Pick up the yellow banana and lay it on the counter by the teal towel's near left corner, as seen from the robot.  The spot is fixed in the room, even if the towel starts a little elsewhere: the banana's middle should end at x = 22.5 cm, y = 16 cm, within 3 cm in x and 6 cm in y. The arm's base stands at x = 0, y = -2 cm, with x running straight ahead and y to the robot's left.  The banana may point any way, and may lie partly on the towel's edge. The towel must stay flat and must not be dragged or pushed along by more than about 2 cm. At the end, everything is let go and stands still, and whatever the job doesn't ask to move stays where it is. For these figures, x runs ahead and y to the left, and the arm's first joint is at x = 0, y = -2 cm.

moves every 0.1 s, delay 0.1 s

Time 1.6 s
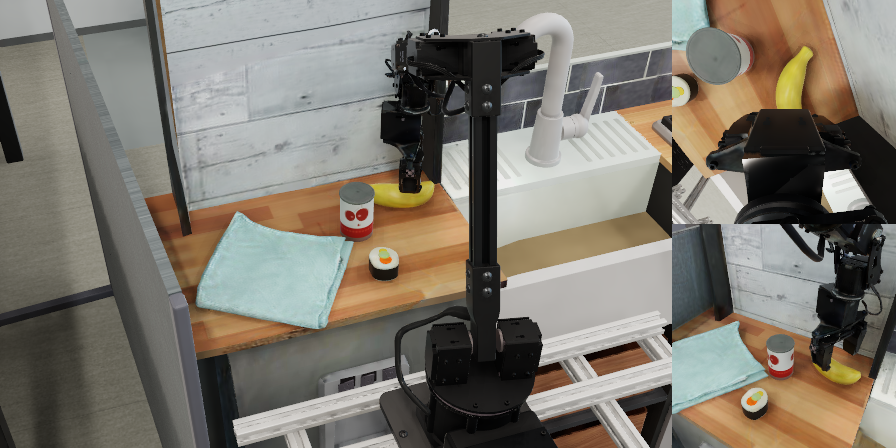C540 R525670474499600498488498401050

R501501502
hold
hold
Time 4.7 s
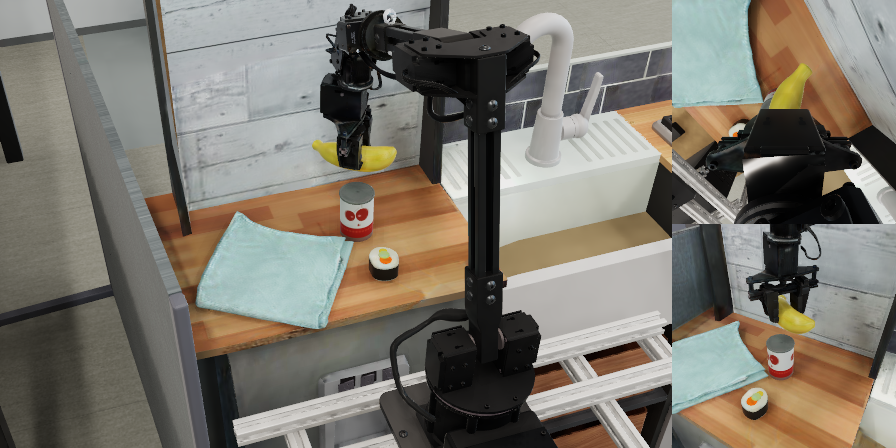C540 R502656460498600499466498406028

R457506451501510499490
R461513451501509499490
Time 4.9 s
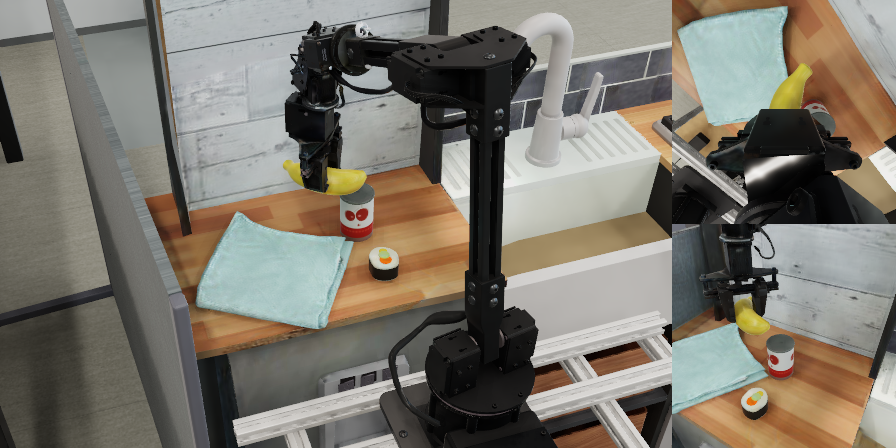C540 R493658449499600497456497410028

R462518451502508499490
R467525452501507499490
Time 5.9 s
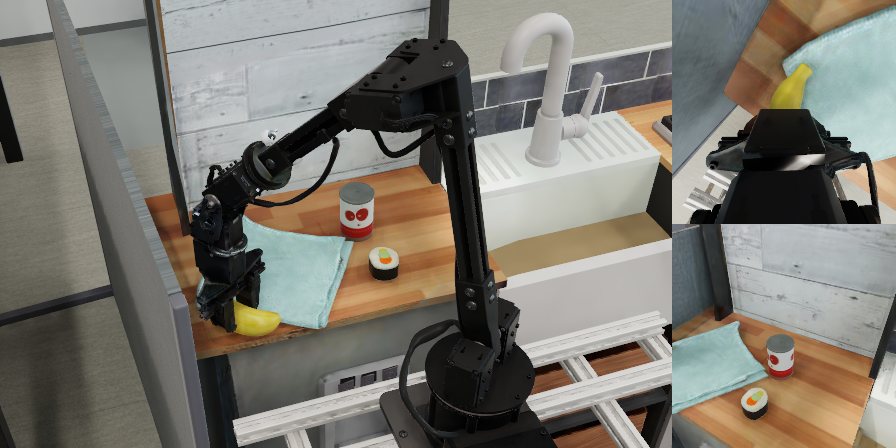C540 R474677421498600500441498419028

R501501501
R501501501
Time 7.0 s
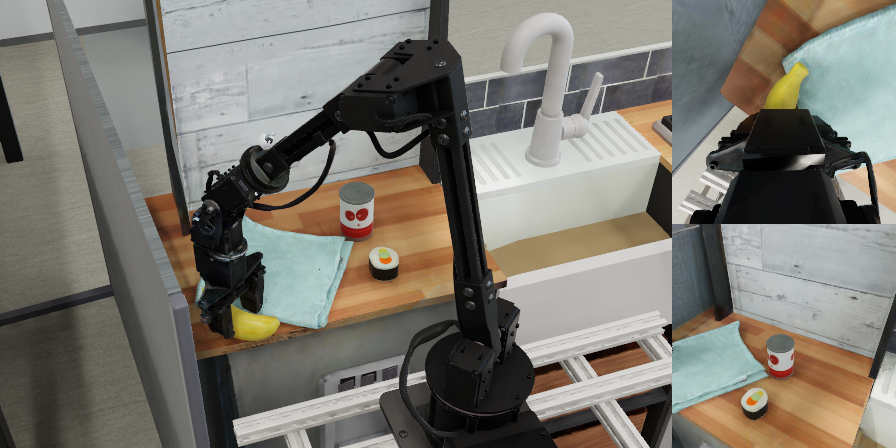C540 R475679421500600500442499419039

R499498501
hold
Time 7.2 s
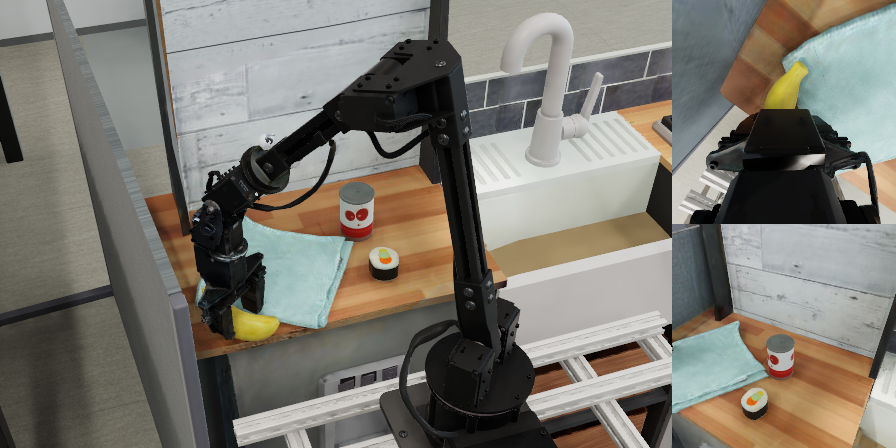C540 R475679421500600499442499419039

R499488500500501500510
R499477500500501500510
R506464502500500500506
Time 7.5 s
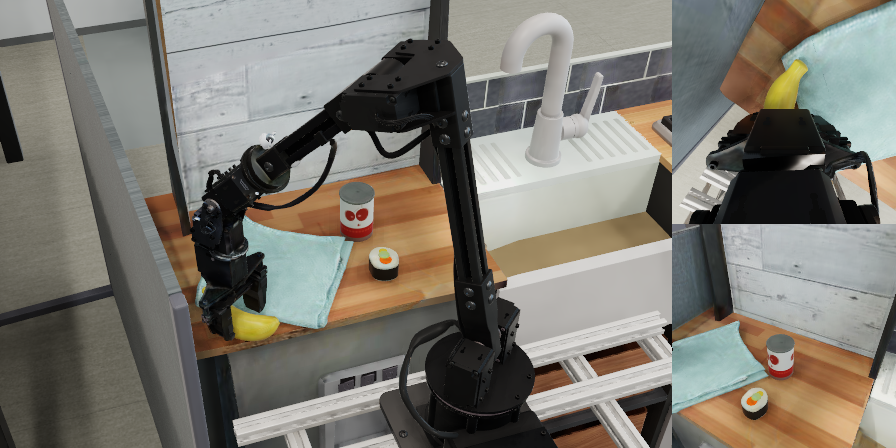C540 R475676420501600498441499419048

R512456503
R524460506
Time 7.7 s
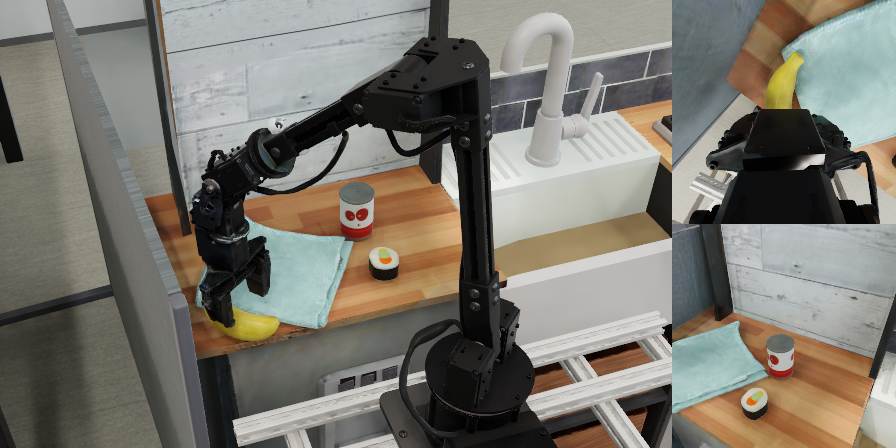C540 R477668419502600498441499419049

R533466509
R524481506
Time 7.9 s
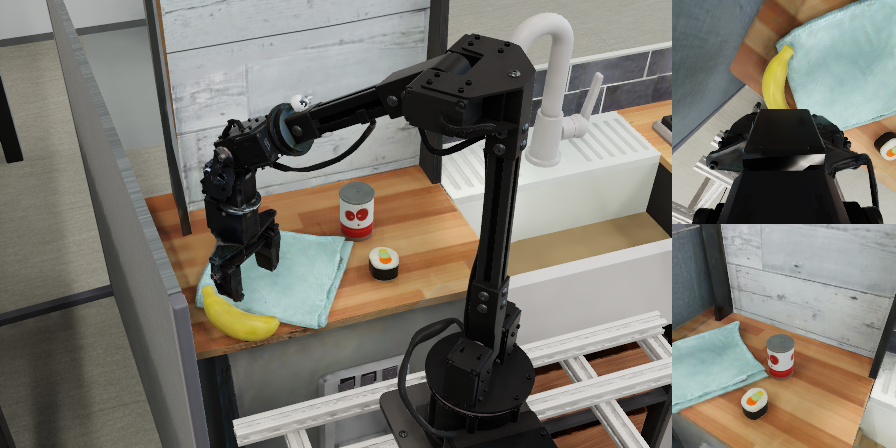C540 R483661421500600499442499419049

R509493503
R503499500
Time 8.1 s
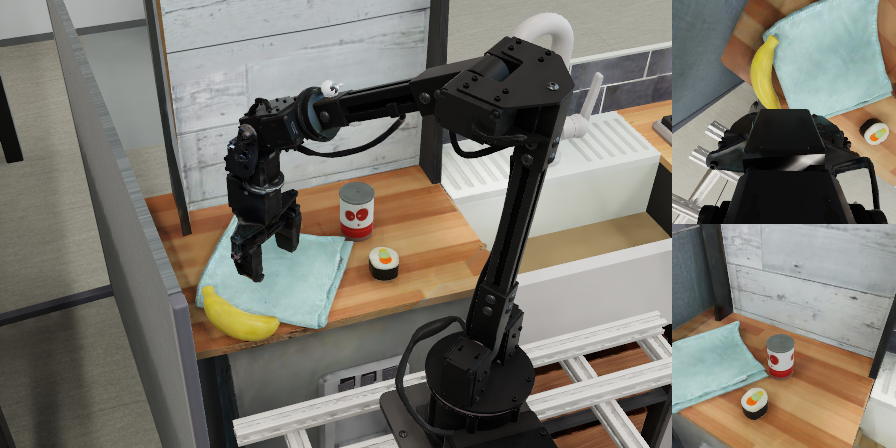C540 R484658422497600501441499419049

R503500500
R503500501
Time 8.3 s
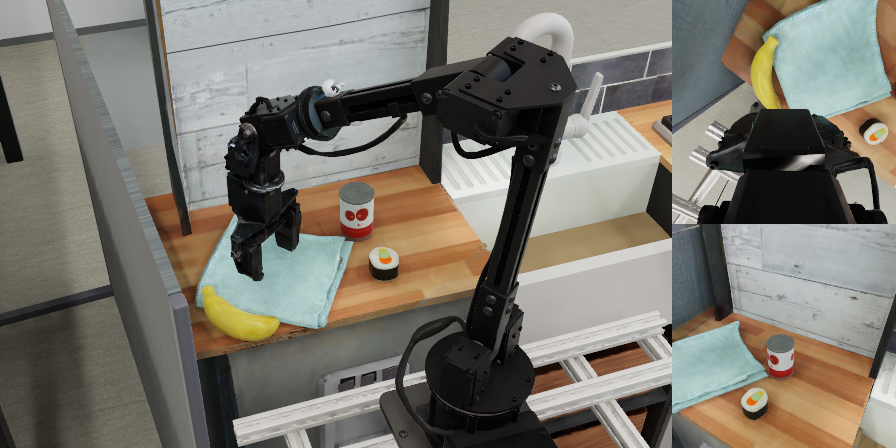C540 R484658422497600501441499419049

R503501500
R502500500
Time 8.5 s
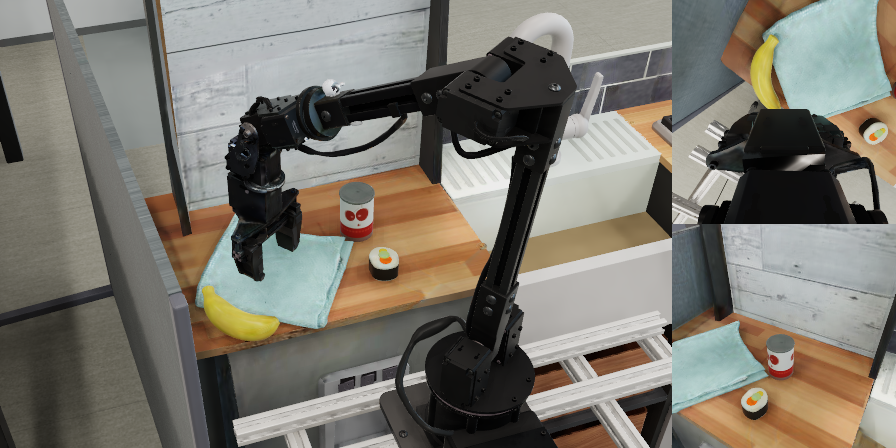C540 R485658422498600500441499419049

hold
hold
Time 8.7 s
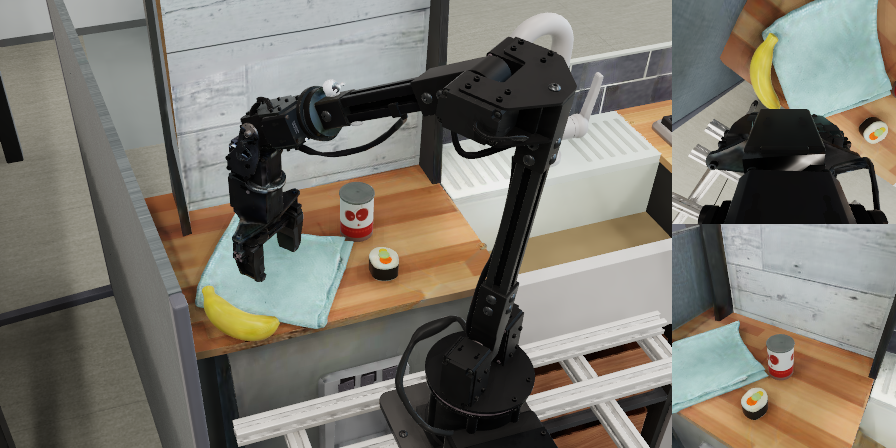C540 R485658422498600500441499419049

hold
hold
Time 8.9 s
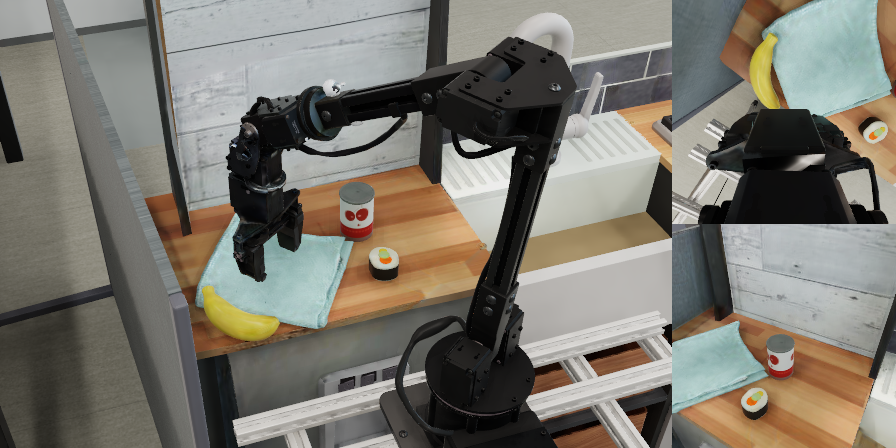C540 R485658422498600500441499419049

hold
hold
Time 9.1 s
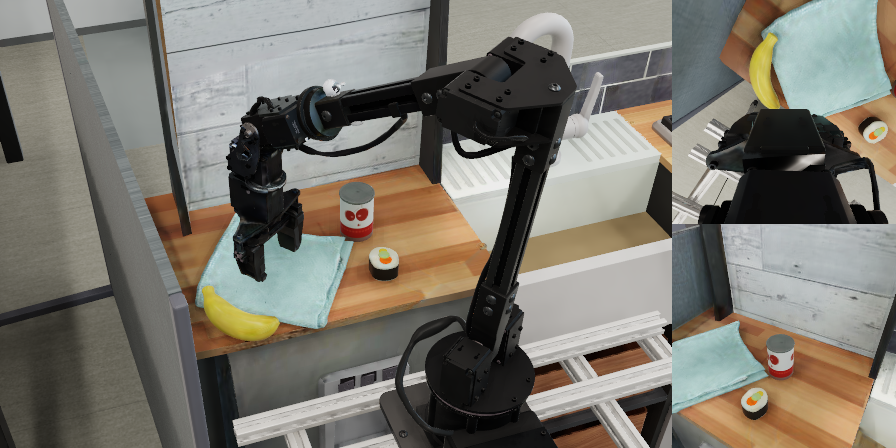C540 R485658422499600500441499419049

hold
hold
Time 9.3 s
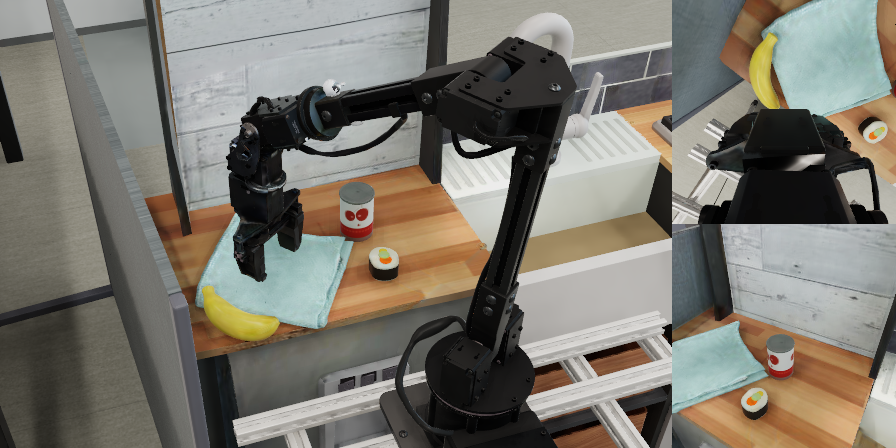C540 R485658422499600500441499419049

hold
hold
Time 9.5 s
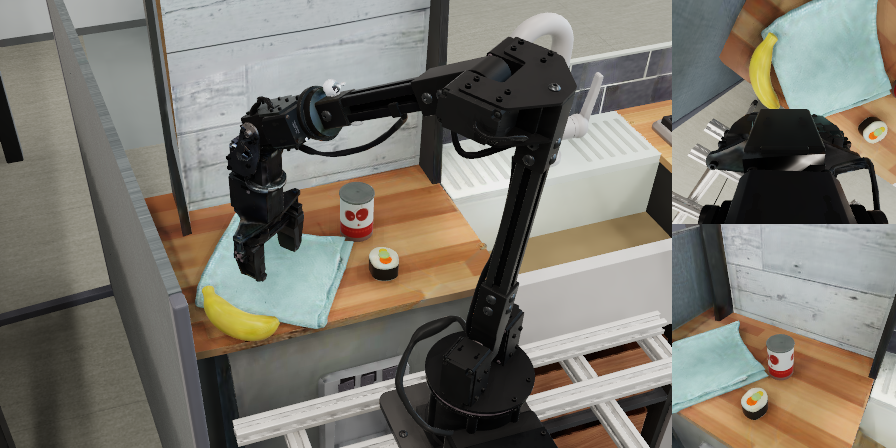C540 R485658422499600500441499419049

hold
hold
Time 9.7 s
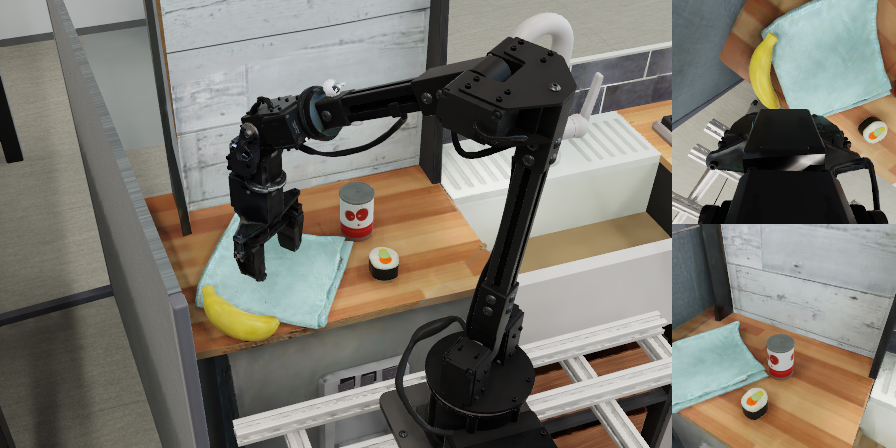C540 R485658422499600500441499419049

hold
hold
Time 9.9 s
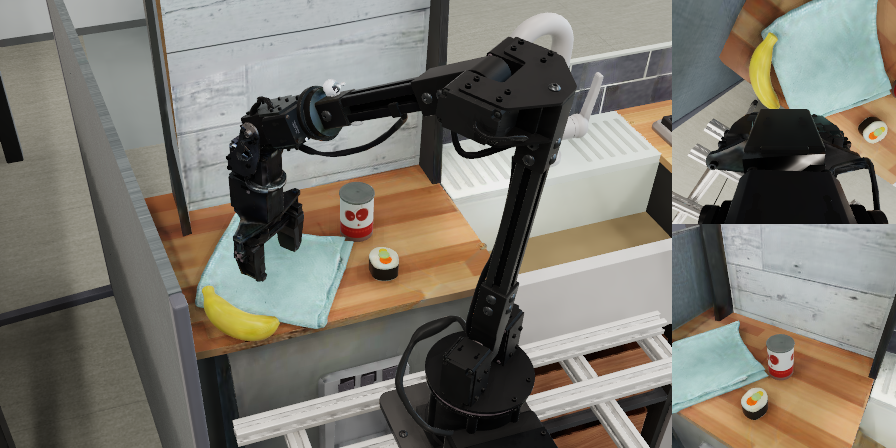C540 R485658422499600500441499419049

done
